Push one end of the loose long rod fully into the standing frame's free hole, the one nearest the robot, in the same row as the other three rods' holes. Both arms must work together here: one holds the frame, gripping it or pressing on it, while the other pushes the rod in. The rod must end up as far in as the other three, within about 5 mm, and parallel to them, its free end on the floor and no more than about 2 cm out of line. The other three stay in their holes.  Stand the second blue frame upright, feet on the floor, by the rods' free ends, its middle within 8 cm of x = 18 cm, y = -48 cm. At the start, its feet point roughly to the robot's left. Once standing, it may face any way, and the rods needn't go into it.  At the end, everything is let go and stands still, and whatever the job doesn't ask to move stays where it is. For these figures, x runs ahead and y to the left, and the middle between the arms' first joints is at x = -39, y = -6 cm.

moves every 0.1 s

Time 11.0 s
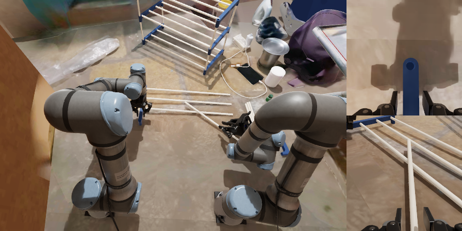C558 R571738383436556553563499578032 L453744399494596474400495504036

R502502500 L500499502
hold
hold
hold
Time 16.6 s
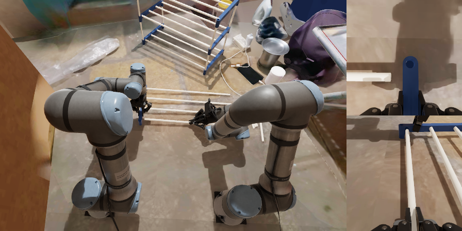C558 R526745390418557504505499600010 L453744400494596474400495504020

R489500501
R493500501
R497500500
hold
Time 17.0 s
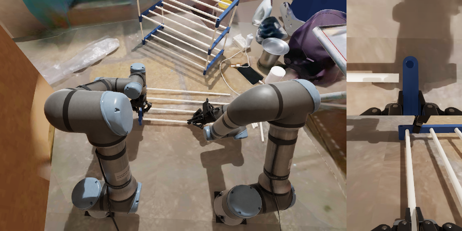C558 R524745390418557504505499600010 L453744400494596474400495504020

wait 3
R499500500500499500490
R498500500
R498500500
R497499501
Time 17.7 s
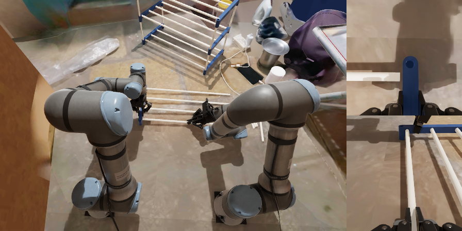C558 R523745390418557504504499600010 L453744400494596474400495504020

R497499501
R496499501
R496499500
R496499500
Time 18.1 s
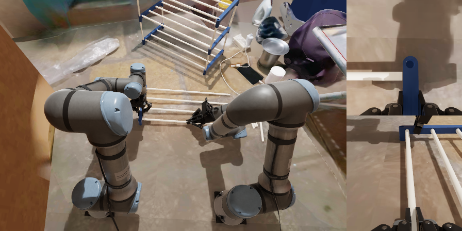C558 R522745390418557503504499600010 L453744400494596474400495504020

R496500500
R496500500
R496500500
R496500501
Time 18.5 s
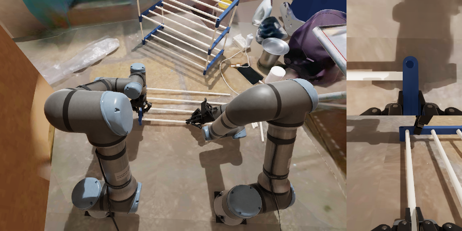C558 R521745390418557503504499600010 L453744400494596474400495504020

R496500501
R496500501
R496500501
R497500500
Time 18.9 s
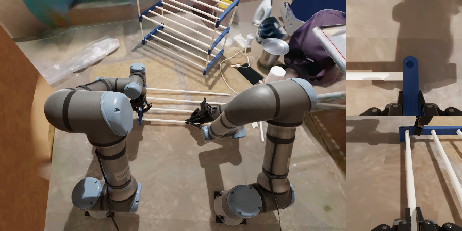C558 R520745390418557503504499600010 L453744400494596474400495504020

R498500500
hold
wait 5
R501500500
hold
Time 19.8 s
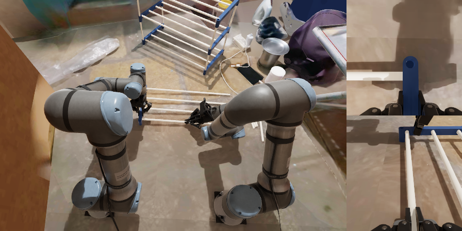C558 R520745390418557504504499600010 L453744400494596474400495504020

R501501500500500500522 L500500500500500500522
R501501500500500500522 L500500500500500500522
R501501500500500500522 L500500500500500500522
R501501500500500500522 L500500500500500500522
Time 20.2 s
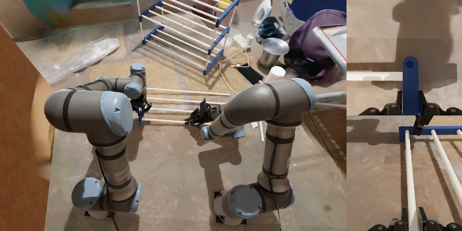C558 R520745390418557503504499600025 L453744400494596474400495504032

R501501500500500500514 L500500500500500500518
hold
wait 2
R505484500 L500483500
R509468500 L500467500
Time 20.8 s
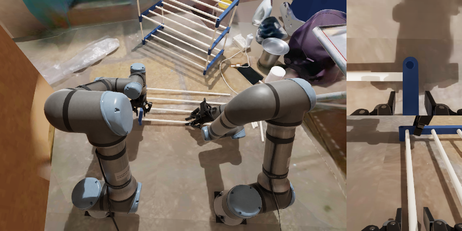C558 R521744390418557503504499600032 L453743399494596474400495504042

R529456497498506498500 L503453500501498500500
R548449495497511496500 L505444501501495500500
R571459491494519493500 L513447500502489500500
R589471488492525491500 L519452499503484500500
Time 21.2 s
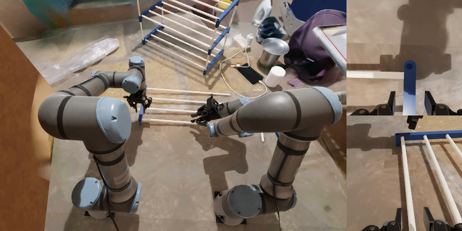C558 R531734389420560508512502599032 L454732399495597474400495500042

R601482486490530489500 L525459499503479500500
R608489484489533488500 L529463498504476499500
R612493483489534487505 L531466498504474499500
R613495482488535487505 L533468498504473499500
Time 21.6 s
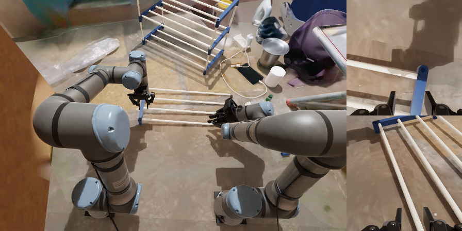C558 R556730386430568522537508592032 L461723399500597477402496482042

R614496482488535487506 L533469498504472499500
R614496482488536487506 L534469498504472499500
R615496482488536487500 L534469498504472499500
R615496481489536487500 L534469498504472499500
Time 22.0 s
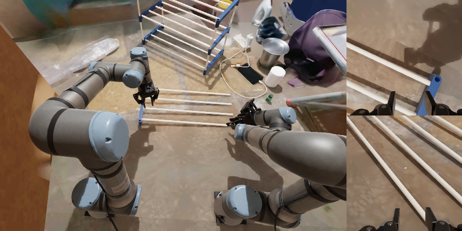C558 R583730382446578533564511576038 L469716398506598480409497459042

R615496481489536487500 L532471498504473499500
R615495482489535487500 L529473498504475499500
R615495482489535487505 L521480499503482500500
R616494482488535487505 L514486500502488500500
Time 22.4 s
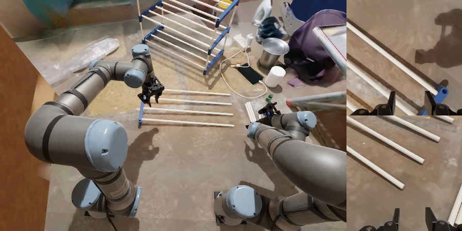C558 R610729377466586538584509554038 L475710397510598485419499442042

R616495482488535487506 L508491501502494500500
R616495481489536487506 L504495501501497500500
R607505483490531489500 L502496501
R599515485492527490500 L501497501
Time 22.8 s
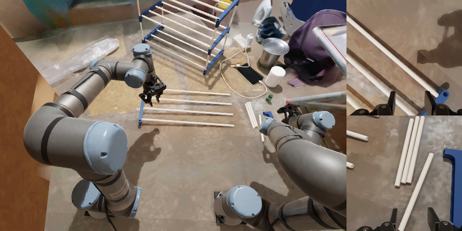C558 R638729372486592537596504527043 L477709397510598486421499438042

R580525489494519493500 L501498501
R564533492496513495500
R543527496498508497500
R526520498499504499500
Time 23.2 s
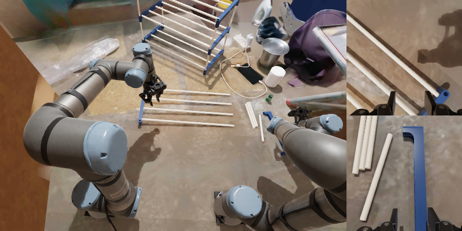C558 R654735370495594534599500514044 L477708397511598486421500438042

R514511499
R507505500
R504502500
hold
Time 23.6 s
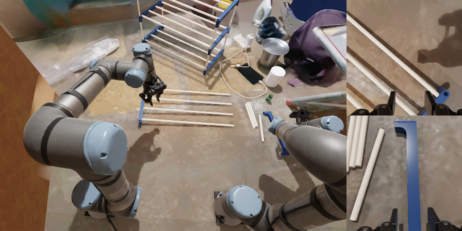C558 R656737370495594534599500513044 L477708397511598486421500438042

hold
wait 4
R500510501
R502520503
R502526503
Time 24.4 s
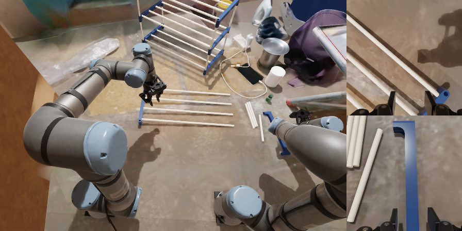C558 R657738370495594534599500513044 L477708397511598486421500438042

R502530502
R501529501499501500495
R501528500499501500495
R500521499499501500495
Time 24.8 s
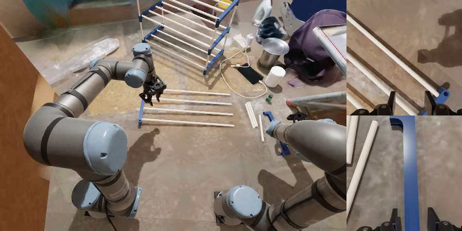C558 R658746371495594534599500513042 L477708397511598486421500438042

R500515499
R499508499500500500461
R499504499500500500462
R499502499500500500462
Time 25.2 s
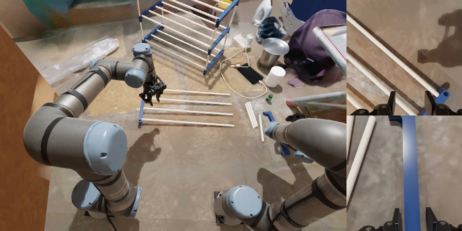C558 R658748371496594534599500512032 L477708397511598486421500438042

R499501499500500500462
R499501499500500500475
R499501499500500500480
R499501499500500500480
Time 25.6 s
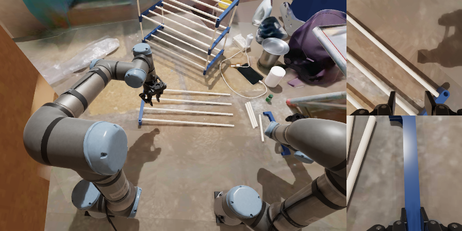C558 R658748371496594534599500512021 L477708397510598486421500438042

R499485499499500500480 L507500499498495498500
R499468500 L515500498497490497500
R496456504500491500490 L530499497493480493500
R494446511502482498490 L543498497490472491500
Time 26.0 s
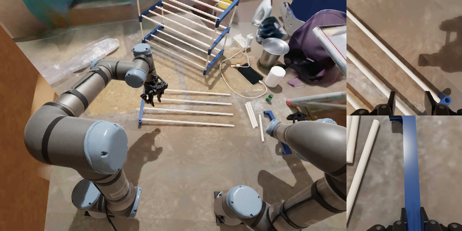C558 R657743370495594533599500514021 L480709397514598484426500432042

R488454519504468497490 L556498495488464489500
R483464525505458496490 L564498495486458487500
R479473529506449496490 L570498494484454486500
R477480532506443495490 L573497494484452485500
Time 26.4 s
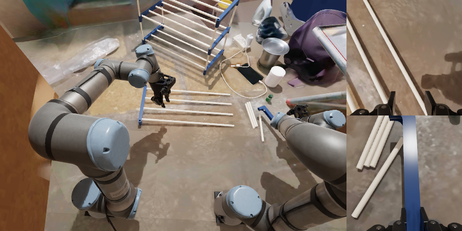C558 R653734376487593534590497544021 L494708395529594481452497412042

R475483534507440496490 L574498493483452485500
R474486534507438496490 L574498493483452484500
R472487535508438497490 L574498494482452484500
R471488535509437498490 L574498494482452484500
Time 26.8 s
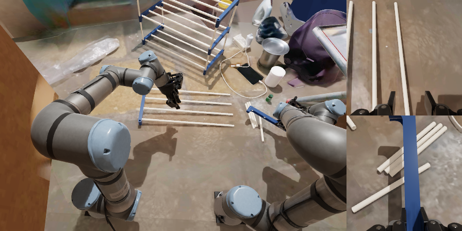C558 R647731384474592528556491582021 L512708394548586484490488401042

R469489535511438500490 L574497494482452484500
R467489535512438501490 L574497493482451484500
R464490535514438503490 L574497493483451484500
R462491534516439505490 L574497493483451484500
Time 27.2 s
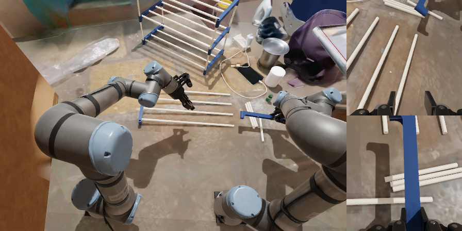C558 R640729392461590520508482598021 L529708392563578496528473408042

R460492534517439508490 L573497492483452484505
R458493534518440510490 L573497492483452484505
R456494533519441513490 L573497492483452483505
R455494533520441515490 L573497493483451483505
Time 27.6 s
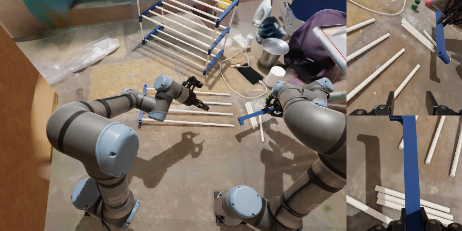C558 R630727400447584509462467587021 L547708391570570513557456430046

R454495532520442517490 L573497493483451483500
R453495532520442518490 L573497493483451483500
R453496532519443519490 L575500496484453483500
R452496531519444520490 L577502499485454484500
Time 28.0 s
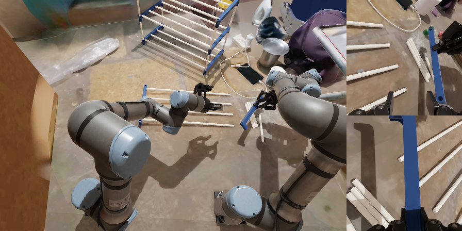C558 R619727408435576493433448553021 L564708389569565532572440465047

R456496529517448518490 L578509505487462486500
R460496526516452517490 L577516511490469489500
R467497521513461514490 L574522516493478492500
R474497517510469511490 L571527520495485494500
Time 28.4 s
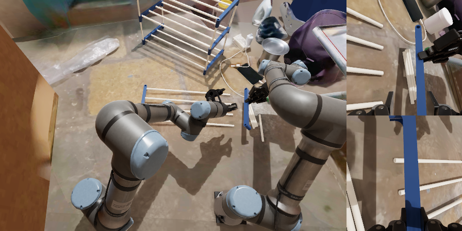C558 R609726414432569475427433517021 L582711391565562544572431491047

R483498511507479507490 L564529521497491496500
R490498507504487505490 L557528522498495498500
R495499504502493502490 L541522516499497499500
R498499502501497501490 L527514511
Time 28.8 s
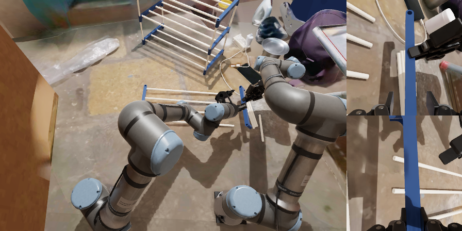C558 R606726416432566469429430504021 L596718396563562547571430497047

L516508506
L508504503
L505501501
L503500500
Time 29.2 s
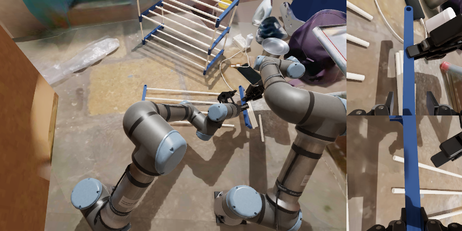C558 R606726417432566468429429503021 L598720397563562547571430498047

hold
hold
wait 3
L506508505
L513516511501499500500
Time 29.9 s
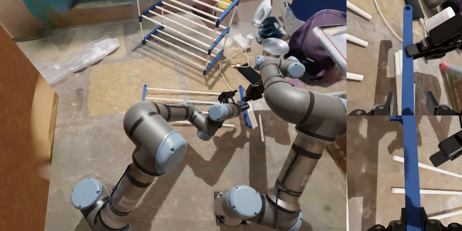C558 R606726417432566468429429503021 L599720397563562547571430497047

L518521515502499500494
L521524517502499500494
L520522516502499500491
L519520515501499500491
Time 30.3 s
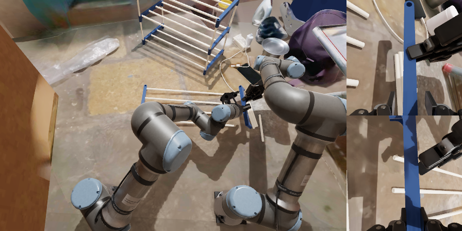C558 R606726417432567468429429503021 L604725401563561549571430497042

L514515511501500500495
L509510508
L505506504500500500461
L502503502500500500462
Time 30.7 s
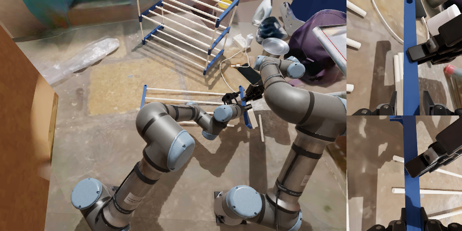C558 R606726417432566468429429503021 L607728403563561549571430497038

L501501501500500500462
L500500500500500500462
L500500500500500500474
L500500500500500500480
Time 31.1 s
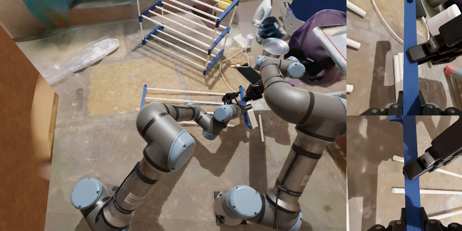C558 R606726417432567468429429503021 L607728403563561549571430497021

L499500500500500500480
R500499500500500500528 L499500500500500500480
R500499500500500500528
R500499500500500500528
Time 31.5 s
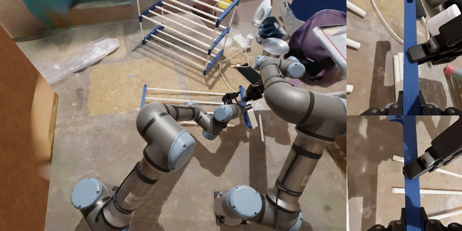C558 R606726417432566468429429503024 L607728403563561549571430497021

R500499500500500500528
R511489506500500500522
R522479511500500500506
R539466511499501495500 L499501500500500506490
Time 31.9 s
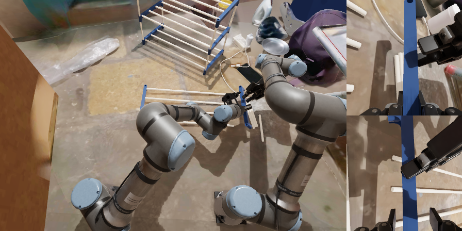C558 R608723418432567469429430503048 L607728403562561549571430497021

R553458509497503490500 L499502500500500511490
R562458494494506478500 L498504499500500522490
R567461479491509468500 L498503499500500530490
R570464466489512459500 L497505499500500538490
